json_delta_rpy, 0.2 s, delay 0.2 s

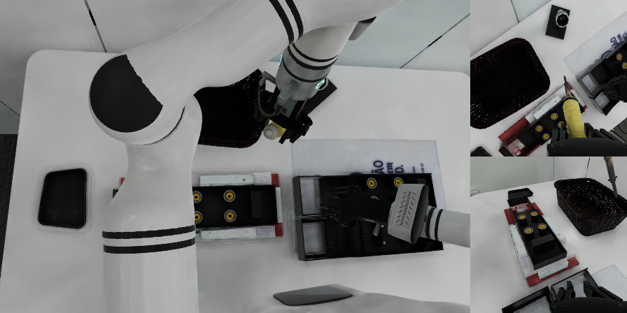R 216 -101 109, 28 65 -71, 92 -39 0, 15. L 314 61 313, -16 -3 -99, -60 -79 12, 27. Camera 148 208 858, 22 -14 -97, -4 -99 14

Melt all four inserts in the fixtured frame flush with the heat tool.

{"right": {"grip": 0.26}, "left": {"position": {"x": 10.7, "y": -7.7, "z": -2.0}, "rotation": {"roll": 2.2, "pitch": -3.4, "yaw": -7.5}, "grip": 0.00}}
